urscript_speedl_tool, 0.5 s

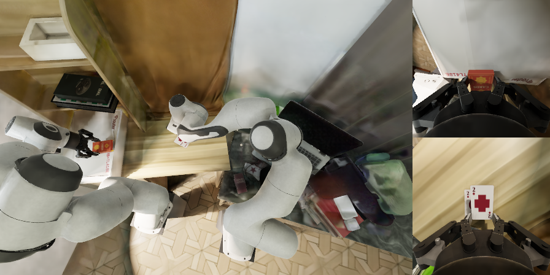R -121 1013 456, 0 100 -1, -87 0 50, 52. L -541 887 316, 42 90 7, -17 0 99, 60. Camera 1055, 1 92 39, 100 -1 0

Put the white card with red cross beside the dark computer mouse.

speedl(in_tool([-0.005, -0.012, 0.026, 0.00, 0.00, 0.00]), a=5) # right
rq_move(148) # right
speedl(in_tool([0.000, 0.000, 0.000, 0.00, 0.00, -0.01]), a=5) # left
rq_move(159) # left
